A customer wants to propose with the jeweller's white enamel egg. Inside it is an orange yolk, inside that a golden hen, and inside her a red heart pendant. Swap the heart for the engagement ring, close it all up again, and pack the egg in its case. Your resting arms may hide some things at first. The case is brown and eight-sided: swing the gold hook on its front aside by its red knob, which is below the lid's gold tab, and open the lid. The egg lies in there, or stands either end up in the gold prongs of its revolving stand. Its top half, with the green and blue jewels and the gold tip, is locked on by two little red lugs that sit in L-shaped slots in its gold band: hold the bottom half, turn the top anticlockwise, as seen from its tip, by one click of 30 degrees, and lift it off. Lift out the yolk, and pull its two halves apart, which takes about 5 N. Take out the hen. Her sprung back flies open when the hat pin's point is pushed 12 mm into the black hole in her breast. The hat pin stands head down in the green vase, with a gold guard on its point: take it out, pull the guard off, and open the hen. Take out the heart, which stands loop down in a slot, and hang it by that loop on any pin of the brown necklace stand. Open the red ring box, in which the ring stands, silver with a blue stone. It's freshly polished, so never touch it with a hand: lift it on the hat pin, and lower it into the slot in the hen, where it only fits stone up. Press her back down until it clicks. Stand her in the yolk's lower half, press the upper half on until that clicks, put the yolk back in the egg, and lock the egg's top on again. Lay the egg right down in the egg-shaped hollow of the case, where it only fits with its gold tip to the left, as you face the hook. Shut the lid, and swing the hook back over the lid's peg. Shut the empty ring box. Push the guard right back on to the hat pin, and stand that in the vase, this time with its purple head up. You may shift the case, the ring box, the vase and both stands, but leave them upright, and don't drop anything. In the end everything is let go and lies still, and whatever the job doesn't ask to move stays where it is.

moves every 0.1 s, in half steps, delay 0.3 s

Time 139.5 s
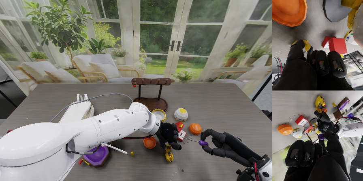C543 R562611297407535514486502401014e615553191 L537643306500598482600501504022e448562269

L499496480536502501500
L499498482537502503500
L501498482536502501500
L501500482536502501500
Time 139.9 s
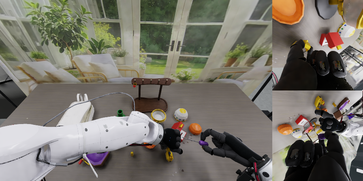C543 R562611297407535514486502401014e615553191 L537642305500599510600500504022e436563268

L499502480536502501500
L501502480536502501500
L501504480535502503500
L499504480535502503500
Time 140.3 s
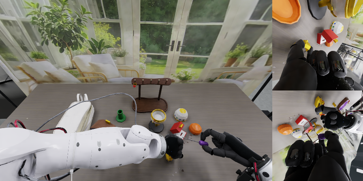C543 R562611297407535514486502401014e615553191 L538641304499593538600500504022e432565267

L499504482536502501500
L501506482536502501500
L501508480537500503500
L503510477520500501500
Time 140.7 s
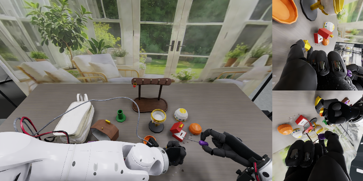C543 R562611297407535514486502401014e615553191 L537641302498579562600500504022e431567265

L502514473
L501512482
L501516482
L500516484
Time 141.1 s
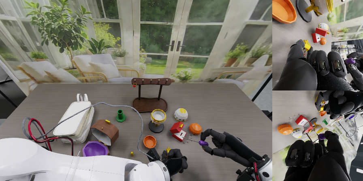C543 R562611297407535514486502401014e615553191 L538642299497568574600500504022e432569263

L496520488
L496524488
L496522488496502503525
L496516488496502503525
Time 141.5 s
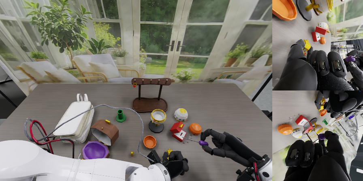C543 R562611297407535514486502401014e615553191 L538643298498567574600499504021e433570263

L497506494498500502513
hold
hold
hold
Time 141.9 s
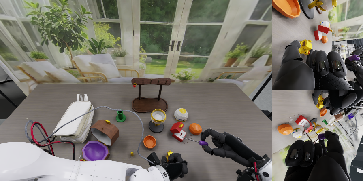C543 R562611297407535514486502401014e615553191 L538645297498568573600500503040e433571262

hold
L500500500486500500500
L500500502472500500500
L499492510467500497500
L500490512467500497500
L499490510467500499500
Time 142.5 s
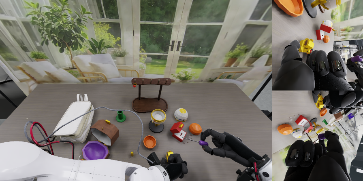C543 R562611297407535514486502401014e615553191 L538647295497576565600501503040e433570263

L500490512469498498500
L498492514469498498500
L498494514467498499500
L498494514467498499500
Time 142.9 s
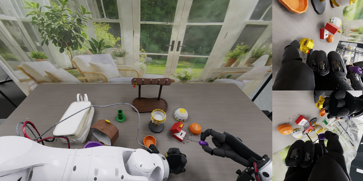C543 R562611297407535514486502401014e615553191 L538645295499590544600500503040e431568265

L502494514467498499500
L502494512467500499500
L500494514467500499500
L500496512482498499500
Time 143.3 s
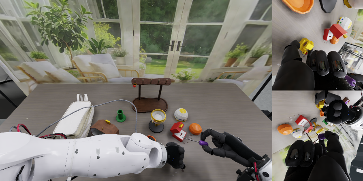C543 R562611297407535514486502401014e615553191 L538645296499598520600500503040e432566266

L500496512
hold
hold
L504498499500492500500
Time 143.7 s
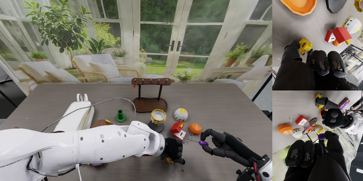C543 R562611297407535514486502401014e615553191 L537644297500600506600500503040e434565267

L508500499500486500500
L507500495500492500460
L502500498500498500460
L502498500500500498483
L502498500500500498483
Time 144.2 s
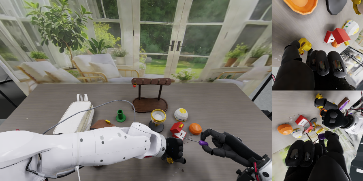C543 R562611297407535514486502401014e615553191 L538645297499600507600501509020e434566266

L500500502500500500483
hold
hold
hold
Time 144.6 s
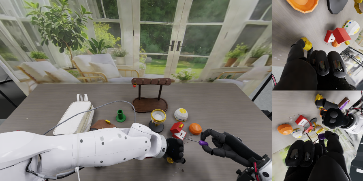C543 R562611297407535514486502401014e615553191 L538644297499600506600500509020e433566266

hold
L496474503500496500490
L491450505500492500490
L473448524502486498490
L457464538502480498490
L448476546500476500490
L450478545500474500490
L450480547500472498490
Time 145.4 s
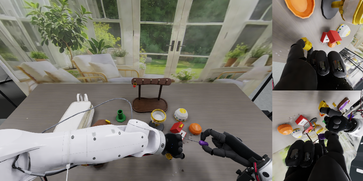C543 R562611297407535514486502401014e615553191 L533637302498600507598500519020e428564266

L456486543500476498490
L460496530500480500490
L464502519500484500490
L467506513500486500490
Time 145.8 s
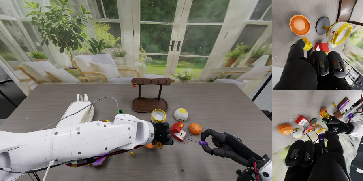C543 R562611297407535514486502401014e615553191 L523633311497600506593500536020e420563265

L473506510498488500490
L484504504498494498490
L494508501
L498514498
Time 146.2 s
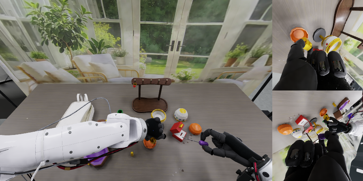C543 R562611297407535514486502401014e615553191 L517634315496600506589501545020e417563263

L496518499500498500490
L498518498
L500518498
L500518498
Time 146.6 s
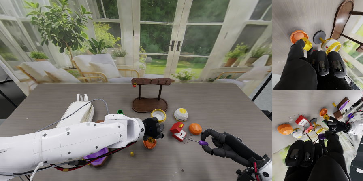C543 R562611297407535514486502401014e615553191 L516635315497600506589500546020e416564263

L499514496
L499508496
L502502498
L502502498
